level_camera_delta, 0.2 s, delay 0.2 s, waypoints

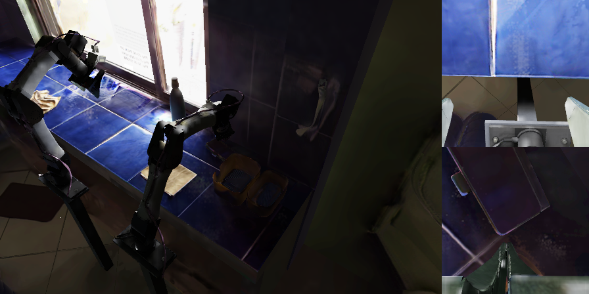R 18 860 984, 1 78 62, 94 -21 25, 0. L -545 692 1092, 26 89 38, 82 0 -57, 87. Camera 1006, 0 68 73, 100 0 0

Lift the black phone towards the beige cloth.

R518533558509470490500
